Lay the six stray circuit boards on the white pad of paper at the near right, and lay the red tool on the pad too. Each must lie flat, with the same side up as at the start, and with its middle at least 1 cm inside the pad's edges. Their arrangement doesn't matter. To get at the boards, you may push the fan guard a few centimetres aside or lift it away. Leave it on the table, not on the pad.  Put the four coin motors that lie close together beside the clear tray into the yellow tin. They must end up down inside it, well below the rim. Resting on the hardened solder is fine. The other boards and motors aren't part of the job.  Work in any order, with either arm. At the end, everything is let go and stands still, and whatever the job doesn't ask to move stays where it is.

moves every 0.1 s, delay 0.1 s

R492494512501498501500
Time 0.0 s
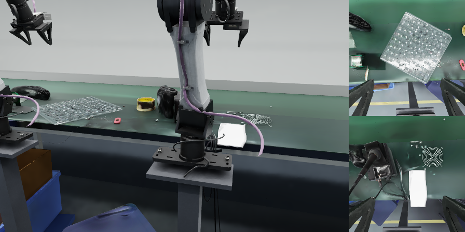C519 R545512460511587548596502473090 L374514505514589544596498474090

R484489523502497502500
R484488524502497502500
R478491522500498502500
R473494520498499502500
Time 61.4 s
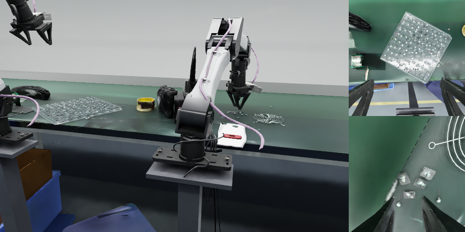C519 R573579508508600506524504403034 L374514505514589544596498474090

R499498500
R499498500
hold
hold
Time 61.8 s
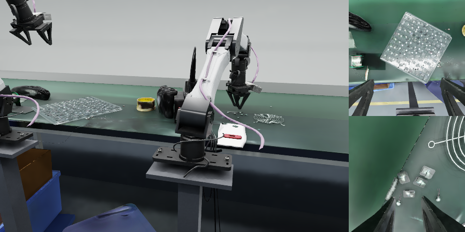C519 R573578508507600506524504403034 L374514505514589544596498474090

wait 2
R498502500499500501500
R496504500499499501500
R496504500
R495507501498498502500
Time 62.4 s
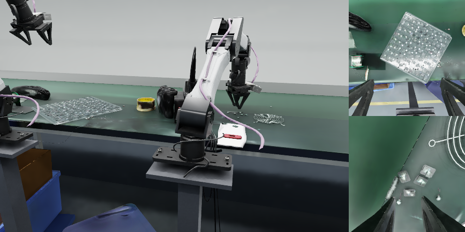C519 R573578508506600506525504403034 L374514505514589544596498474090

R493509501497498503500
R493509501497498503500
R493511499497498502500
R495512497497499502500
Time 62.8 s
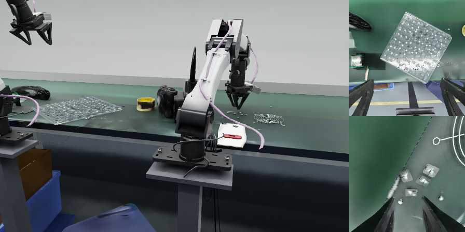C519 R572579509504600505525504403034 L374514505514589544596498474090

R496512497497499502500
R496515496496499502500
R496517496496499502500
R497515496496499501500
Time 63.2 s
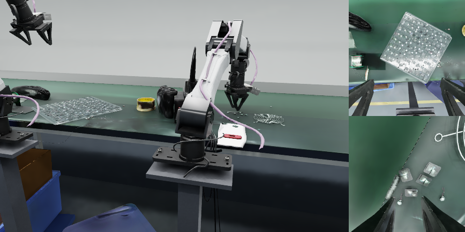C519 R571581508503600504526503403034 L374514505514589544596498474090

R497514496496499501500
R497514496496499501500
R497514496496499501500
R497515496496499501500
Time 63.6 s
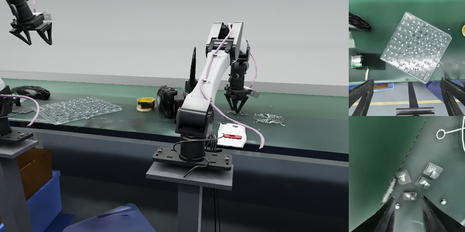C519 R571584508502600502526501403034 L374514505514589544596498474090

R497514496497499501500
R497513497497499501500
R497514496496499501500
R497517495496499502500
